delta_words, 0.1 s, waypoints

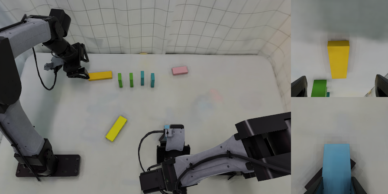R 98 707 176, 0 66 75, 100 -3 2, 30. L -218 670 441, 34 94 5, -13 0 99, 76. Camera 738, 2 90 43, 100 -2 0

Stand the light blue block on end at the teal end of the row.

R left 9 up 56 away 20 tipnear 12 cw 10 tipleft 13 close 30 L right 0 tipaway 0 open 1
